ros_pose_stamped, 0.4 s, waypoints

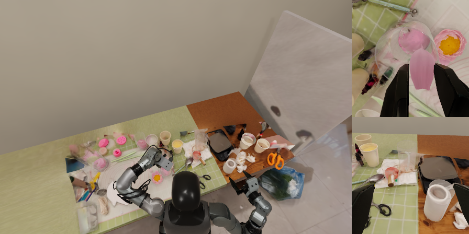R 176 -268 236, 87 42 -24, 43 -90 -2, 82. L 251 145 166, 6 -17 -98, -84 52 -14, 26. Camera -110 37 1085, 62 3 -78, 4 -100 -1
right_pose: {position: {x: 0.1762, y: -0.2681, z: 0.2357}, orientation: {x: -0.771, y: -0.167, z: -0.598, w: 0.143}}
right_gripper: {position: 0.0818}
left_pose: {position: {x: 0.2513, y: 0.1454, z: 0.1662}, orientation: {x: 0.482, y: -0.872, z: 0.088, w: 0.016}}
left_gripper: {position: 0.0257}

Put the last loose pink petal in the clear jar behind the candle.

left_pose: {position: {x: 0.2698, y: 0.1378, z: 0.1544}, orientation: {x: 0.483, y: -0.874, z: 0.057, w: 0.002}}
left_gripper: {position: 0.0185}
